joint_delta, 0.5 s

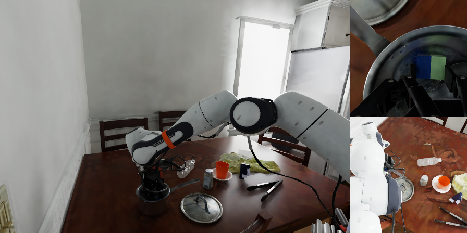R joints -6 59 20 -68 -24 106 15, 666 46 39, -32 -14 -94, -7 99 -13, 43. Camera 182 574 601, 59 -78 -22, -79 -61 3

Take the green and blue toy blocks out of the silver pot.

R507487503529506456496460
